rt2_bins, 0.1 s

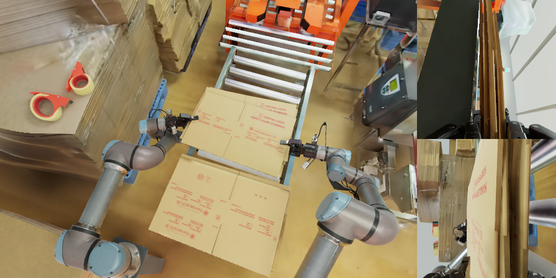R 763 -135 863, 2 97 -26, -2 -26 -97, 61. L 783 347 835, 42 -90 6, -1 6 100, 29. Camera 83 41 2126, 42 14 -90, 32 -95 0

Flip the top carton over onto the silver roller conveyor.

0 128 124 126 121 128 128 81 128 128 128 130 129 128 254
